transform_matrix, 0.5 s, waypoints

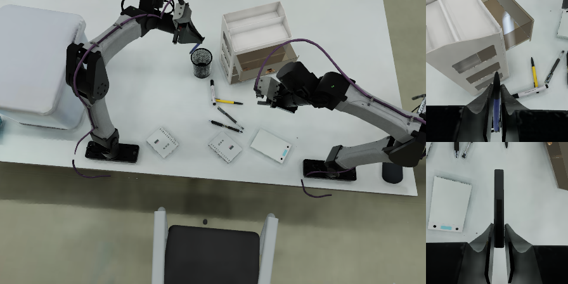R 160 -177 219, 33 42 -84, 94 -15 29, 13. L 367 110 262, -5 -97 -26, -98 10 -16, 8. Camera -301 20 1036, 35 1 -94, 8 -100 2
right matrix: 0.004 0.944 0.329 0.160 0.894 -0.151 0.422 -0.177 0.448 0.292 -0.845 0.219; gripper: 0.013
left matrix: -0.184 -0.982 -0.053 0.367 -0.242 0.097 -0.965 0.110 0.953 -0.165 -0.256 0.262; gripper: 0.008

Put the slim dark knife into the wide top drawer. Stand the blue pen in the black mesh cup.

right matrix: -0.510 0.856 0.084 0.276 0.677 0.339 0.653 -0.185 0.531 0.390 -0.752 0.304; gripper: 0.000
left matrix: 0.004 -0.995 -0.100 0.411 -0.093 0.099 -0.991 0.091 0.996 0.014 -0.092 0.249; gripper: 0.000
